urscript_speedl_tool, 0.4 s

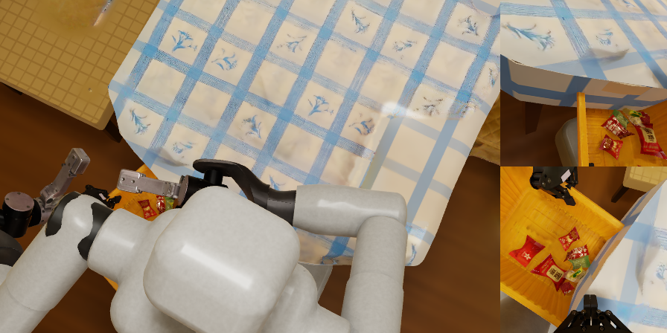R -160 1362 171, -30 95 11, 23 -4 97, 0. L -317 1455 181, 65 72 23, 62 -33 -71, 4. Camera 1400, 0 98 17, 100 0 0

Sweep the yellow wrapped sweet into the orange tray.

speedl(in_tool([-0.041, 0.023, -0.048, -0.15, 0.10, 0.16]), a=5) # right
rq_move(58) # right
speedl(in_tool([-0.037, -0.001, -0.032, 0.00, 0.00, 0.00]), a=5) # left
rq_move(255) # left
